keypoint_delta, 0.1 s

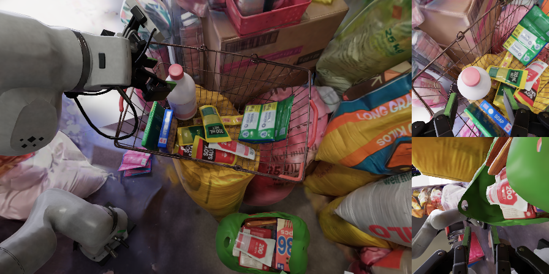R 231 777 -90, -70 44 56, 39 89 -23, 32. L -97 405 343, 47 73 50, 61 13 -78, 69. Camera 1122, 0 91 42, 100 0 0

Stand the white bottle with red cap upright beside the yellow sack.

R500500500498495502502503500 L507504514489505507494502498
